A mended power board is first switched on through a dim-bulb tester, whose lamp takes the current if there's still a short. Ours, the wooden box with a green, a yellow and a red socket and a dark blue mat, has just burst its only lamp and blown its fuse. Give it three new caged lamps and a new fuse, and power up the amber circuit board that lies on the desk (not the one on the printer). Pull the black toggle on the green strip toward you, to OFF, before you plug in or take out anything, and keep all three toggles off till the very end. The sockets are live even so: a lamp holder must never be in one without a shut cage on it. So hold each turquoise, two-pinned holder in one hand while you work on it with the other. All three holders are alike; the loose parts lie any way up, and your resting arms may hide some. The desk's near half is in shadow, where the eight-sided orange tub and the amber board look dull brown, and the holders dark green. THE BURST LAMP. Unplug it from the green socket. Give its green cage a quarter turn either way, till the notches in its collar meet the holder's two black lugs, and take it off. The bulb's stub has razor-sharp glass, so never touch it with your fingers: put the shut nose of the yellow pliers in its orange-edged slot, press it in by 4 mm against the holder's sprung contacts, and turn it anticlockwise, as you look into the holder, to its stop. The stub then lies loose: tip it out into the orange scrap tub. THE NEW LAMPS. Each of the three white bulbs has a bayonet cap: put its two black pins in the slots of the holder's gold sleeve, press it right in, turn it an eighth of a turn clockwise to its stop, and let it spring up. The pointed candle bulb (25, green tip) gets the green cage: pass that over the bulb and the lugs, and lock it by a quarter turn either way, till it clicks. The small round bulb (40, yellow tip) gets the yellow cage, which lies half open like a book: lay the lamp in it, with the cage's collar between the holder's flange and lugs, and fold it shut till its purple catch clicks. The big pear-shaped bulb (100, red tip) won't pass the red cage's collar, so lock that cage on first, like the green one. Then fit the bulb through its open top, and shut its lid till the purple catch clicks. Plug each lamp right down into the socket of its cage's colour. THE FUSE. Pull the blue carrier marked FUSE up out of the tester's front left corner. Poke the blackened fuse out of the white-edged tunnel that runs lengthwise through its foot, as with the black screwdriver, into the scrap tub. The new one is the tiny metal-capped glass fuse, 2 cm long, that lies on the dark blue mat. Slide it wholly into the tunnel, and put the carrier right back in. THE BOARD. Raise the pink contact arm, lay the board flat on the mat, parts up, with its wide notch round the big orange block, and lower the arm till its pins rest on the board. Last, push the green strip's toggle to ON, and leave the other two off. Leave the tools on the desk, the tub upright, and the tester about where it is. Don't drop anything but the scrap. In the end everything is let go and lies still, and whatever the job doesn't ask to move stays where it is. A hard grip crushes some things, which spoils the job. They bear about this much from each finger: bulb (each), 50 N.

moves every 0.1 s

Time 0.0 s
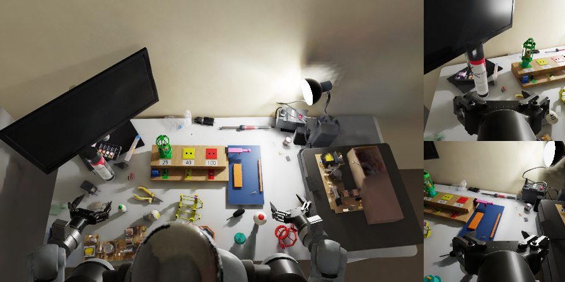C563 R572785334477559577596500528102e570745189 L403782333518555581597503476102e407737183

R486503505499497500460
R472506509498494499460
R463506512499492500460e528502514
R475502508500495500460e523497509
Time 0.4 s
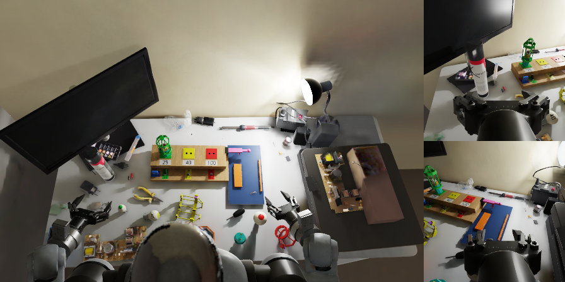C563 R564788338473561575594500534057e576746192 L403782333518555581597503476102e407737183

R476504507499494500460
R469506509498493500460
R464506512498492499463
R477503507499495500476e523501516
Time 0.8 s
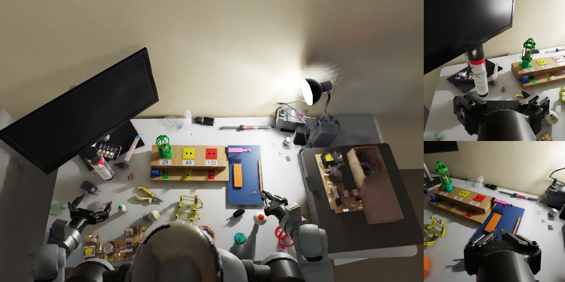C563 R553790341467563571591500542005e584749199 L403782333518555581597503476102e407737183

R476503508499495500490e525500518
R470507508498493499500
R463507511498491499500
R478505507499495500500
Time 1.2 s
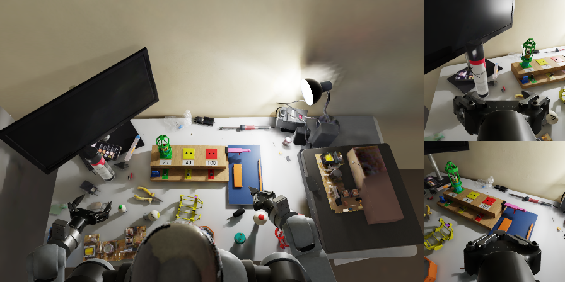C563 R542791345462564567587501549000e596748209 L403782333518555581597503476102e407737183

R479507505498494499500
R471508509498493499500e541488545
R465508511498491498500
R479506506499494499500
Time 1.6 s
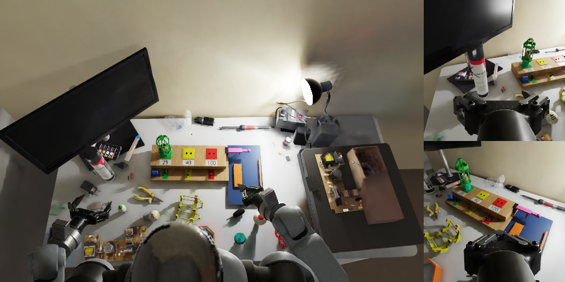C563 R531794349457566561582502556000e611744226 L403782333518555581597503476102e407737183

R479505506499495499500
R472507509498494499500e520495550
R465507511498492499500e520494562
R481506508500495499500
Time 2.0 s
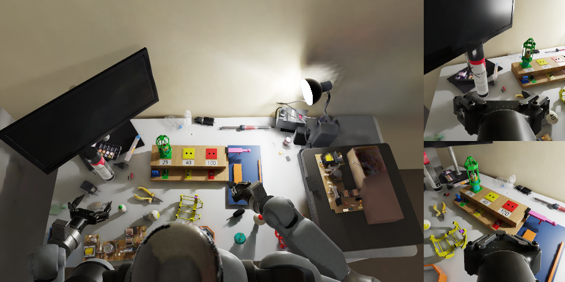C563 R520796352452567556578503563000e617743243 L403782333518555581597503476102e407737183

R480506508500494499500
R472508509498493499500e504500548
R465506513498493499500e503497560
R482504509500495498500
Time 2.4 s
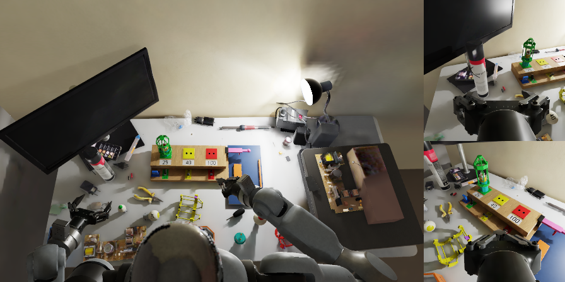C563 R510798356448569551572503569000e619743260 L403782333518555581597503476102e407737183

R480505508499495499500
R472508509498494499500
R465507513498492499500e490498553
R480504509499495499500e496492537
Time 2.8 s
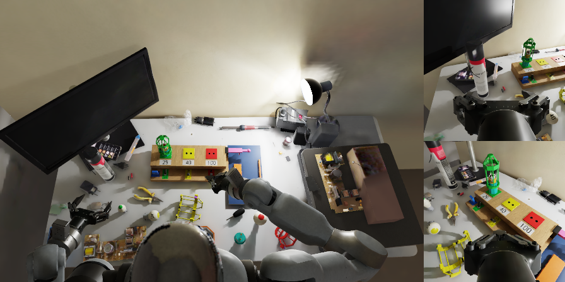C563 R499801359445570544566505575000e616743276 L403782333518555581597503476102e407737183

R481504511500495499500
R473508509499494499500
R465508512498493499500
R479505508499495499500e491491534
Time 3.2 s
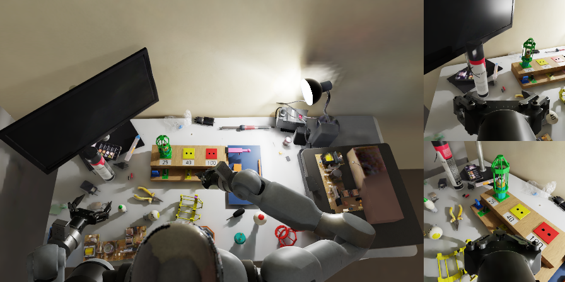C563 R489803363442571539560506580000e611743289 L403782333518555581597503476102e407737183

R481504510500495499500
R474508510498494499500
R465508512498493499500
R479505509499496499500
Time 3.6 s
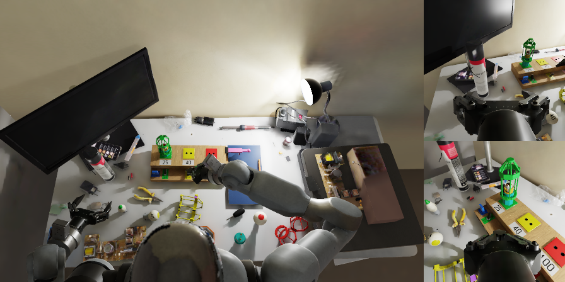C563 R478805367439573533554507584000e604742301 L403782333518555581597503476102e407737183

R480506509499495499500
R473508510498493499500e479489533
R468507512499493499500e474487537
R481505510500496499500
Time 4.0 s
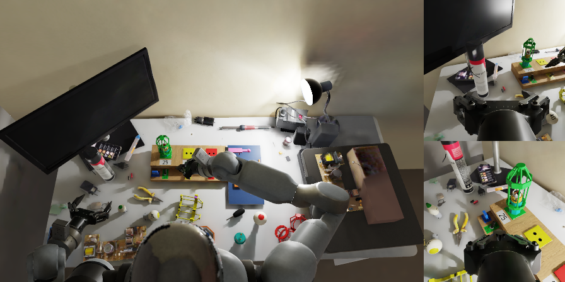C563 R468807370437573526547508588000e597739313 L403782333518555581597503476102e407737183

R485505507499497499500
R485505506499497499500e485487521
R484503506499496499500e485483523
R489504507500497499500
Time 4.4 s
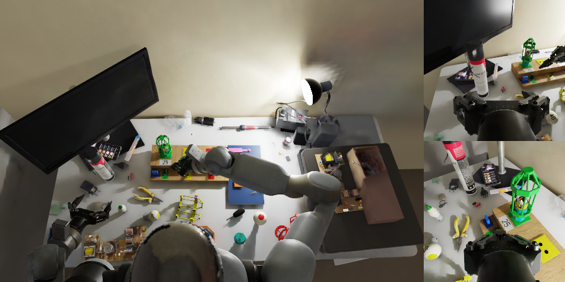C563 R462808372437574522543509590000e591735320 L403782333518555581597503476102e407737183

R491504506500498500500
R492503503e491485514
R493502503500498499500e492480516
R495502504
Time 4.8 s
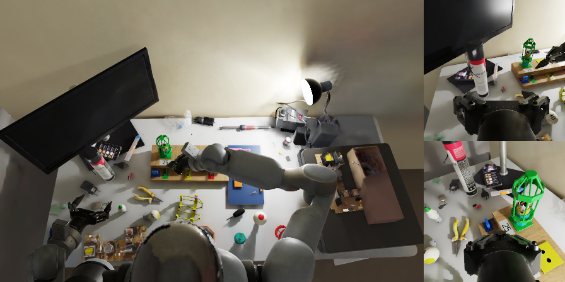C563 R459809374436574521540509591000e588731325 L403782333518555581597503476102e407737183

R495502503499499499500
R495502501499499500500e492485511
R495501502e493481513
R499502503
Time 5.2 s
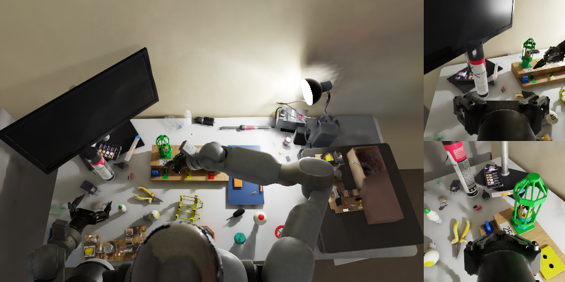C563 R457810374436574519539511591000e586727328 L403782333518555581597503476102e407737183

R500502501
hold
hold
hold
R500507500
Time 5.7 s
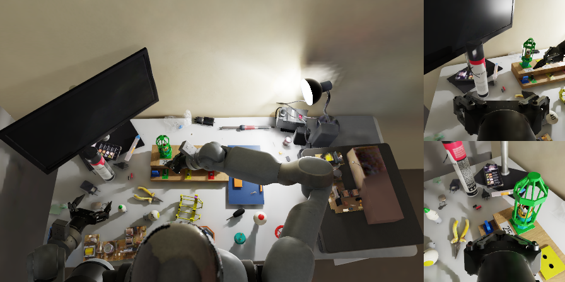C563 R457810375436575519539510591000e585726329 L403782333518555581597503476102e407737183

R499515500
R499521498
R500522497e492499504
R500516498e493495506
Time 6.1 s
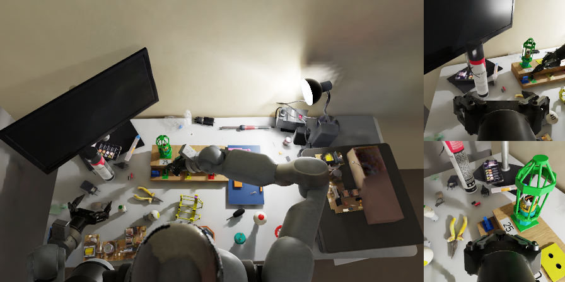C563 R456817374436574519539510591000e583728329 L403782333518555581597503476102e407737183

R502512500
R501505496
R501502490
R500500490
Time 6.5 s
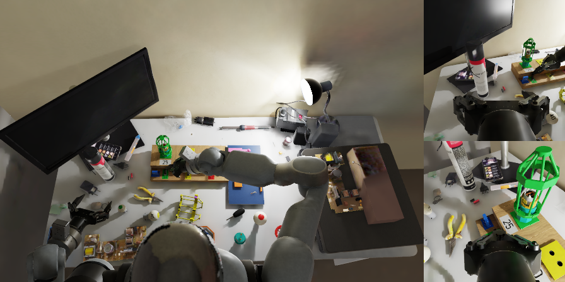C563 R457819374437575520540509591000e583727330 L403782333518555581597503476102e407737183

R499500489e500493503
R499501488e500491504
R499500488
R499499491
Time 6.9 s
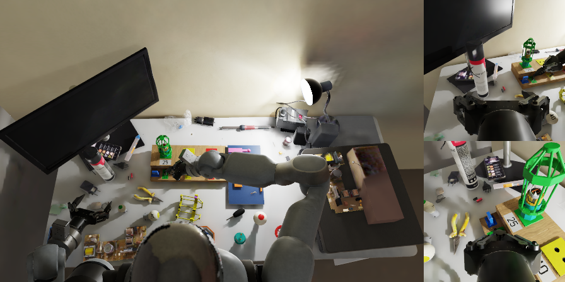C563 R457819371437575520540509591000e583725330 L403782333518555581597503476102e407737183

R499499491
R499500491
R499500490
R500501489e500494502
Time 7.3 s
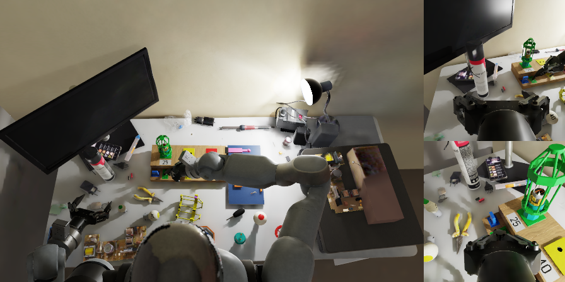C563 R456818369436574520540509591000e583725330 L403782333518555581597503476102e407737183

R500502492e499494503
R500502493
R499502493
R499502493
R499502493
R499502493
R499502494
R499502494
R499497499
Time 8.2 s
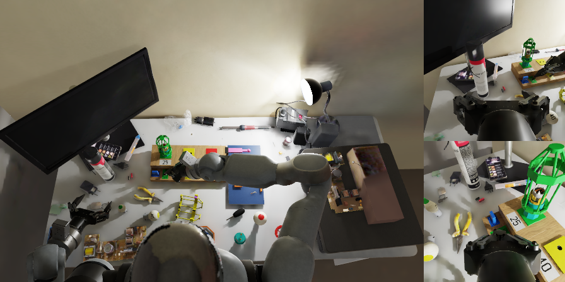C563 R457818369437575521540509591000e584723331 L403782333518555581597503476102e407737183

R499492505
R500479506501500502540
R502468507503503503540
R507474512507508506540
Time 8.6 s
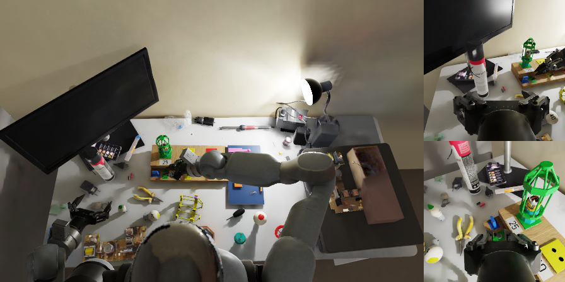C563 R457811370435572524542508590031e587721330 L403782333518555581597503476102e407737183

R510486514510512509533
R514496511509513509520
R514496510508513509511
R512494512508512509500
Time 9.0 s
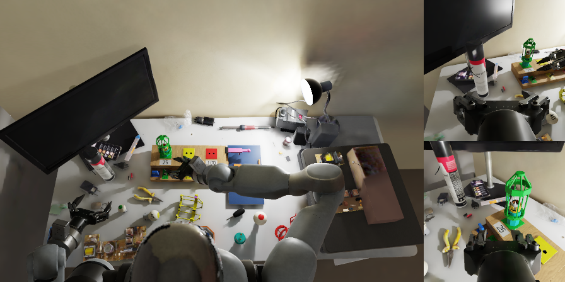C563 R462808375433559544557503582056e593726323 L403782333518555581597503476102e407737183

R511497509507510507500
R509497508506508506500
R505497506503505504500
R506498506503504503500
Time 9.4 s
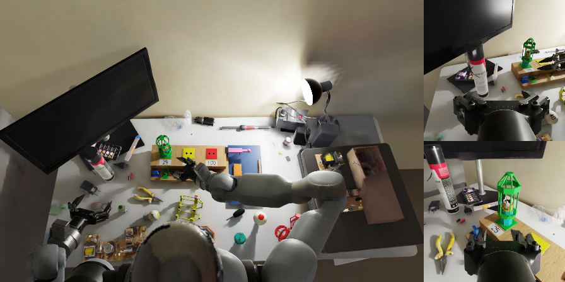C563 R465807377433551554564501577057e596731319 L403782333518555581597503476102e407737183

R506496508504505503500
R507498507504506503500
R506497507504505503500
R506498507503505503500
